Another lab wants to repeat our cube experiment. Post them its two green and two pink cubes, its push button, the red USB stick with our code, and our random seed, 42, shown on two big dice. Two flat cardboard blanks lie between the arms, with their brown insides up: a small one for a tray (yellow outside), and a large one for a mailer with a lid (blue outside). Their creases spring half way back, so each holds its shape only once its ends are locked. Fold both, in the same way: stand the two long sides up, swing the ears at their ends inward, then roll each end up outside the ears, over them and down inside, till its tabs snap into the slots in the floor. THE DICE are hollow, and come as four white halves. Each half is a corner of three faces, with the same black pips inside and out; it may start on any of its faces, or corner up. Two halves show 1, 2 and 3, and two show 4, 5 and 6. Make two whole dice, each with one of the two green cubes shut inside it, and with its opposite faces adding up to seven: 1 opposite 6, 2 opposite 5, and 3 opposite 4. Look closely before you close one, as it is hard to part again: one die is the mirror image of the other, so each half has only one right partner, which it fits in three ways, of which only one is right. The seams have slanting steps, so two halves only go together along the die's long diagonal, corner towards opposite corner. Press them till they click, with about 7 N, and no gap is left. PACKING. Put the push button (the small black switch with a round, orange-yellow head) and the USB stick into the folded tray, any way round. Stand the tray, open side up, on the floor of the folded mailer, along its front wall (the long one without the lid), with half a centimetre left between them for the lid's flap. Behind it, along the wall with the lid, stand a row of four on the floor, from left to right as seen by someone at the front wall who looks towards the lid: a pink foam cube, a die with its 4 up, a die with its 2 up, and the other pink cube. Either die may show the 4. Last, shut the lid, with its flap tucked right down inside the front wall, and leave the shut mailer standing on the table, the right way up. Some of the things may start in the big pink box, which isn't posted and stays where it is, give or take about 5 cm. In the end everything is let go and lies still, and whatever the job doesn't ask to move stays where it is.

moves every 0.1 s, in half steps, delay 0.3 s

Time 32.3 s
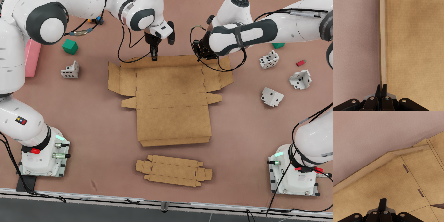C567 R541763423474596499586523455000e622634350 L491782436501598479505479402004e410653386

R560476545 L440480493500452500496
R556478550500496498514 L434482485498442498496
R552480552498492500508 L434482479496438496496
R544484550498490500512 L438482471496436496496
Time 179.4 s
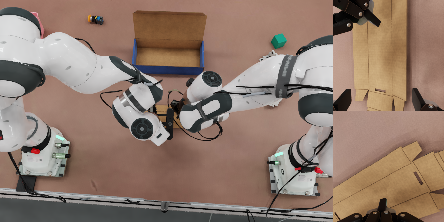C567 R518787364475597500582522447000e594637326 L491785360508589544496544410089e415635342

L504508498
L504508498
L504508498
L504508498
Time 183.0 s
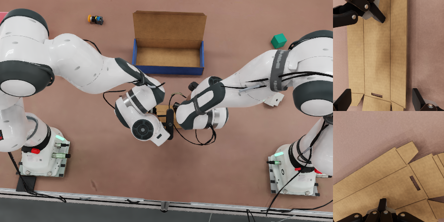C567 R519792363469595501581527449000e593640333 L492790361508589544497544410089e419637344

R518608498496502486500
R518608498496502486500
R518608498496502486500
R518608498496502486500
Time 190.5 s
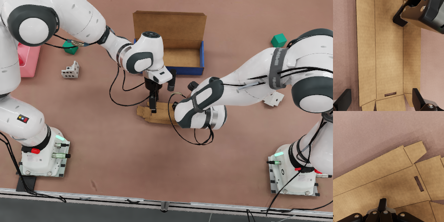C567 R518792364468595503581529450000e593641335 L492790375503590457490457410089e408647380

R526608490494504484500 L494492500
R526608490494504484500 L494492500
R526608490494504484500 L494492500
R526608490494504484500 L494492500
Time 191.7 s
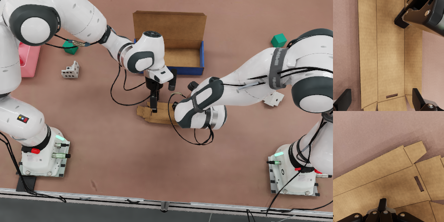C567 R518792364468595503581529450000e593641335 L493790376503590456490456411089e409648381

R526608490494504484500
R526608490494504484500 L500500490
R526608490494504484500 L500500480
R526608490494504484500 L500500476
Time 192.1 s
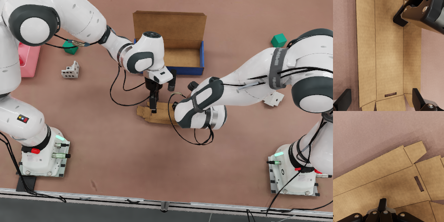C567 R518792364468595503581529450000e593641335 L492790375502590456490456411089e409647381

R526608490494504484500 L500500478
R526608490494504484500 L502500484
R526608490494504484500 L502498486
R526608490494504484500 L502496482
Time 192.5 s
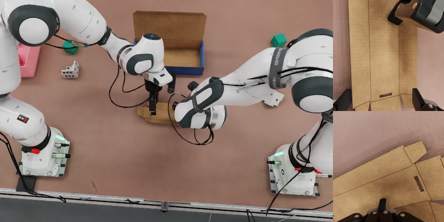C567 R518792364468595503581529450000e593641335 L492790373502590456490456411089e408647380

R526608490494504484500 L502492480
R526608490494504484500 L500486478
R526608490494504484500 L500482476
R526608490494504484500 L500480472
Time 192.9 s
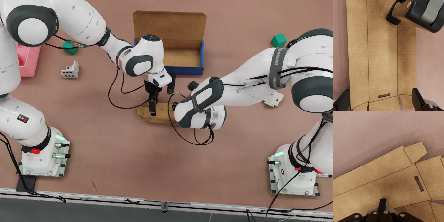C567 R518792364468595503582529450000e593641335 L492790372502590457490457410089e408646379

R526608490494504484500 L500480470
R526608490494504484500 L500484464502498500500
R526608490494504484500 L498490460510498498500
R526608490494504484500 L498504460530498496500
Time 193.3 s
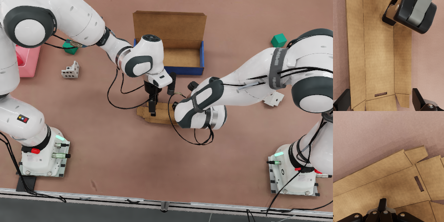C567 R518792364468595503582529450000e593641335 L492788371502591458489459410089e408645378

R526608490494504484500 L498516462550498494500
R526608490494504484500 L496528468570500491500
R526608490494504484500 L492530478574502493500
R526608490494504484500 L494520482560502493500
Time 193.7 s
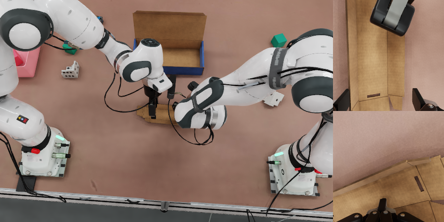C567 R518792364468595503582529450000e592641335 L492788368503594466490466406089e408642372

R526608490494504484500 L496508486536502496500
R526608490494504484500 L498502492516502496500
R526608492494504484500
R526608492494504484500 L500504506
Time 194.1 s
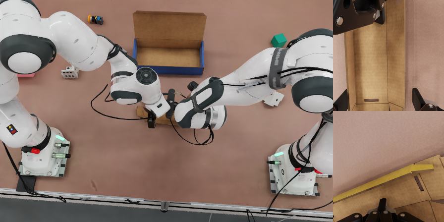C567 R518792364468595503582529450000e592641335 L492792364506600500490501401089e414638357

R528608492494504484500 L498504506
R528608492494506484500 L498504504
R528608492494506484500 L498504502
R528608492494506484500 L498504500
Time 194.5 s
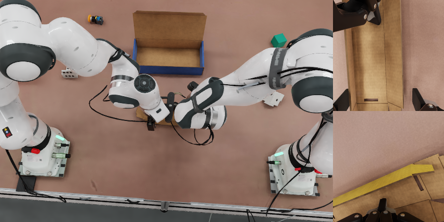C567 R518792364468595503582529450000e592641335 L492792364507600504489505401089e415637353

R528608492494504484500 L498504500
R528608492494504484500 L498504498
R528608492494504484500 L500504498
R528608492494504484500
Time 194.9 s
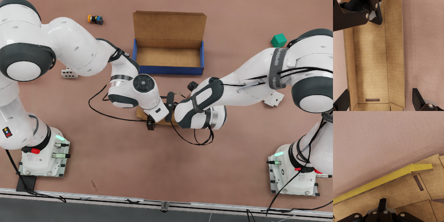C567 R518792364468595503582529450000e592641335 L492792364508600505489506401089e415637353

R528608492494504484500
R528608492494504484500
R528608492494504484500
R528608492494504484500
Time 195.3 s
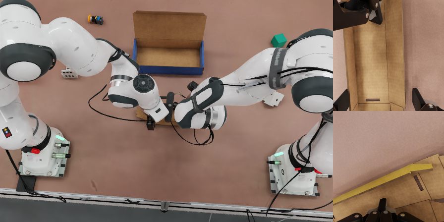C567 R518792364468595503582529450000e592641335 L491792364508600505489506401089e415637353

R528608492494504484500
R528608492494504484500
R528608492494504484500
R528608492494504484500
R528608492494504484500
R528608492494504484500
R528608492494506484500
R528608492494506484500
R528608492494506484500 L500502508496500502489
R528608492494504484500 L500500516494500502489
R528608492494504484500 L502498522494500502478
R528608492494504484500 L504496524492500502488
R528608492494504484500 L506496522492500502489
R528608490494504484500 L506496532492500502487
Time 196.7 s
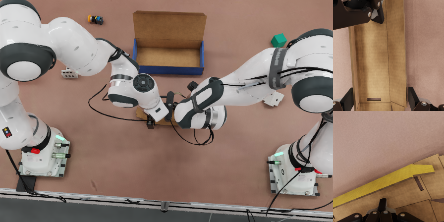C567 R518792364468595503582529450000e592641335 L491792365508600505489506401078e415637353

R528608490494504484500 L506498532492502500489
R528608490494504484500 L506498536492502502489
R528608490494504484500 L506500526492502502500
R528608490494504484500 L506502520494500502500
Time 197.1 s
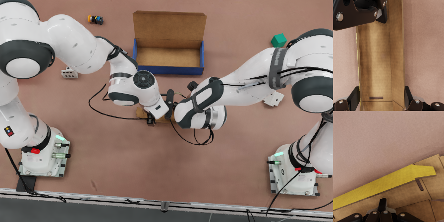C567 R518792364468595503582529450000e592641335 L491792366507600503490504401067e414637355

R528608490494504484500 L506500516
R528608490494504484500 L508500514
R528608490494504484500 L508500514
R528608490494504484500 L508500514
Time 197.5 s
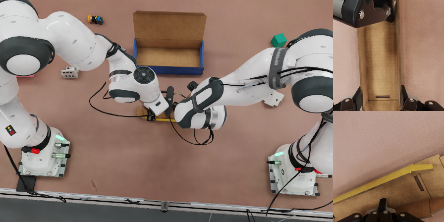C567 R518792364468595503582529450000e592641335 L491791369507600502489502401056e414637356

R528608490494504484500 L508500514
R528608490494504484500 L508500512
R528608490494504484500 L508500512
R528608490492504484500 L508498510
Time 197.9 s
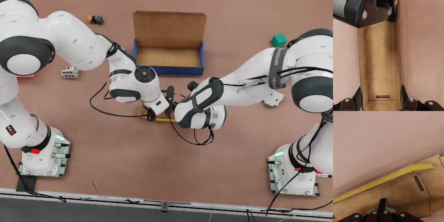C567 R518792364468595503582529450000e592641335 L491791369506600500490501401056e414637357

R528608488492504484500 L508498508
R528608488492504484500 L508498508
R528608488494504484500 L508498508
R524580490494504484500 L506498502
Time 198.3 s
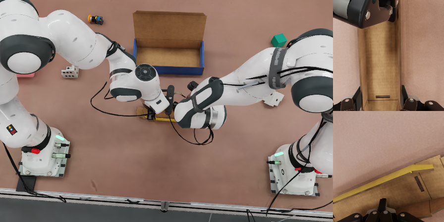C567 R518792364468595503582529450000e592641335 L491791369506600499489500401056e414637358

R518552492494504484500 L504498498
R514524494494504484500 L504498498
R512496494494504486500 L504498496
R544462500498504488500 L504500496
R574426505500504492500 L504502496
R586418505502492494514 L504502496
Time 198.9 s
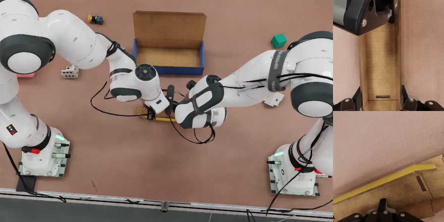C567 R517792364470595501582526449000e592640332 L491791370506600499489500401056e414637358

R584420497504480496500 L504502496
R568446489508458496510 L504502496
R552470488512442496500 L504502496
R538492490516424494506 L504502496
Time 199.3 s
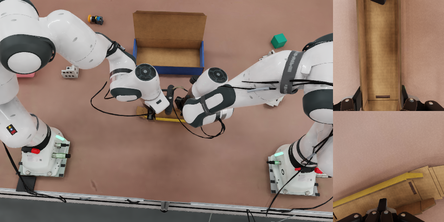C567 R524784367474596500584523451008e598635327 L491791370506600499489500401056e414637358

R532506498520416494509 L504502496
R526510502522410492517 L502502496
R524510500522408494510
R522510496522408494518
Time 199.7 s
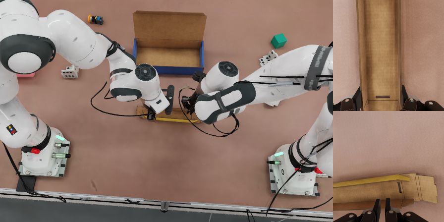C567 R530778366474597498595525479016e608630325 L491792370506600499489500401056e414638358

R520510496522406494509
R520508496522406494517
R520508496522406494510
R520508496520406494518
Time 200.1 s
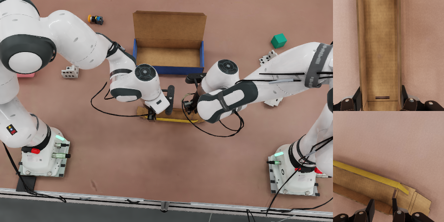C567 R533780366478597497594522527034e609630326 L492792369507600499489500401056e414638358

R522508494520406494509
R522508494522406494518
R520508496522406494509
R520506494522406494519 L496498502
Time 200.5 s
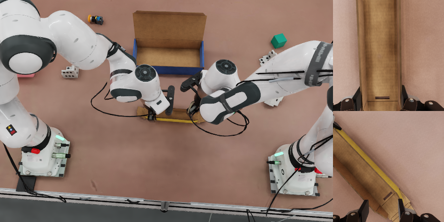C567 R535781366481598497574517565048e609630326 L492792369507600499489500401056e414638358

R520506496522406496509 L498498502
R514504496516434498508 L496498502
R510500496510462498500 L496498502
R506498498508482500500
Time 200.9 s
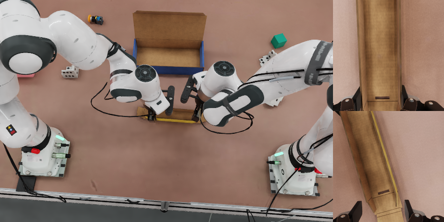C567 R538782366485599498536507593066e609630327 L492792369507600499489500401056e414638358

R504496498506492500500
R504498498506494500500
R504498498506496500500
hold
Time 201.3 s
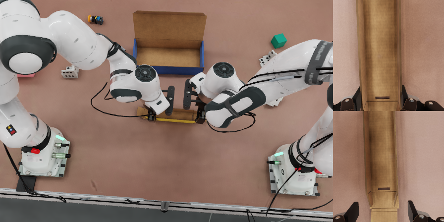C567 R539783366487599499510503599075e610630327 L492792369507600500489500401056e414638358

hold
hold
hold
hold
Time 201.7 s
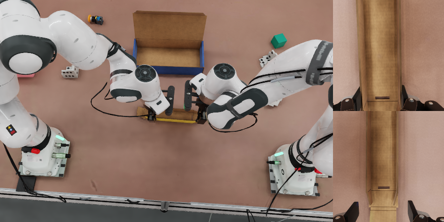C567 R539782366487599500506500600075e610630327 L492792369507600500489500401056e414638358

hold
hold
hold
R498518500
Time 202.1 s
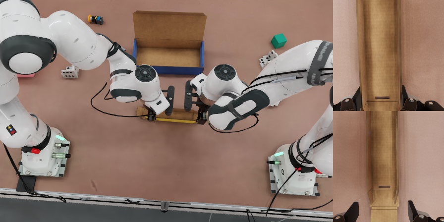C567 R540782366487599501508500600075e611629327 L492792369507600500489500401056e414638358

R498532500500498500500
R498536500
R498546500
R498550500
R496552502
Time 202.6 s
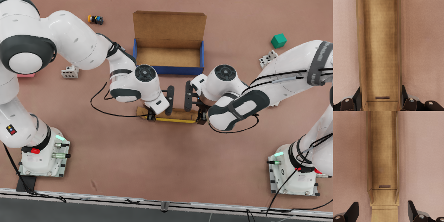C567 R540782365486599502508499600075e611629327 L491792369507600500489500401056e414638358

R496550502496496500500 L504498500
R494546504 L504498500
R492538506 L504498500
R490530506 L504498500
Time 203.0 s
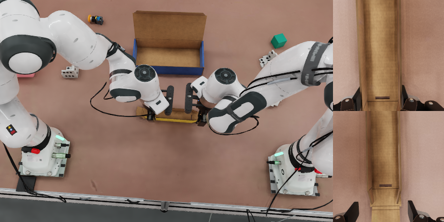C567 R540786365486599502508499600075e608631328 L491792369506600500490500401056e414638358

R488522506498496500479 L504498500
R488516506498496500479 L504498500
R488514506498496500460 L504498500
R488510506498496500475
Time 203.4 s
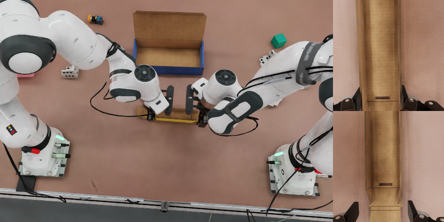C567 R541788365486599501508500600074e606632330 L491792369506600500489500401056e414638358

R488508506498496500460
R490506506498496500475
R490506506498496500480
R490506504
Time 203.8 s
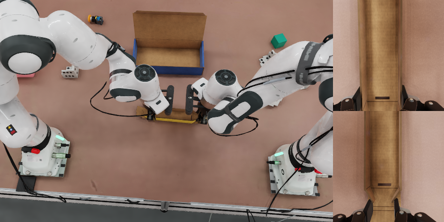C567 R541788365486599501508500600036e606632330 L491792369507600500489501401056e414637358

R490506504
R490506504
R490506504
R492506504
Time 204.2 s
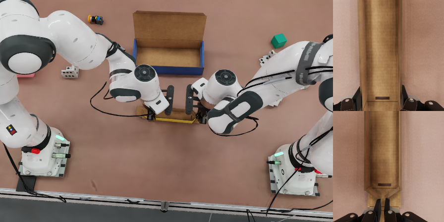C567 R541788365486599501508500600010e606632330 L491792369507600500489501401056e414637358

R494508502
R496510500
R498510500
R500508498
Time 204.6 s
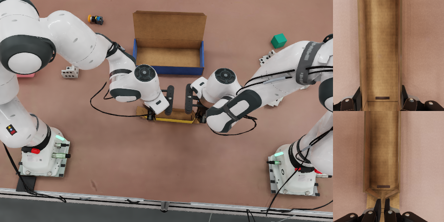C567 R540788365486599501506500600010e606632330 L491792369507600500489501401056e414637358

R500506500
hold
hold
hold
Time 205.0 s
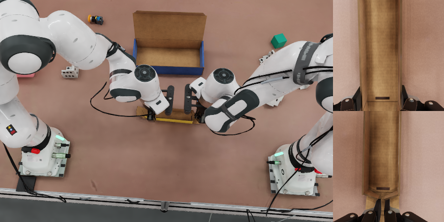C567 R540789365486599500506501600010e605632330 L491792369507600500489501401056e414637358

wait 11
R504464498498526494490
R504458496498530492490
R504420492494552486491
R518426486490570490500
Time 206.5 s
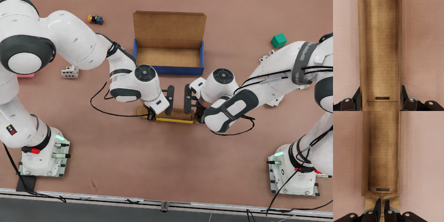C567 R539789366486599500507500600010e605632330 L491792369507600500489501401056e414637358

R532438486488586494500
R550462488490594500500
R566484485490596500500
R574496483488598502500
